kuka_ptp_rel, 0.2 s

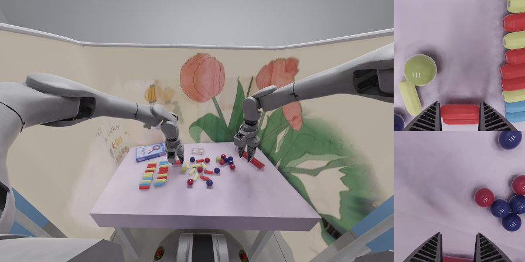R joints 47 -36 -137 -89 16 -3 62, 432 -242 104, 10 -12 -99, 78 63 0, 43. L joints -29 38 122 -88 28 -26 -49, 460 163 28, 29 2 -96, -4 100 0, 49. Base. Camera -122 25 579, 88 2 -48, 3 -100 1

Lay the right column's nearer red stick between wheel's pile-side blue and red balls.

L: PTP_REL {A1 -2.08, A2 0.83, A3 -0.53, A4 -1.05, A5 -1.76, A6 -1.33, A7 -1.61}
L: GRIP(44.1)
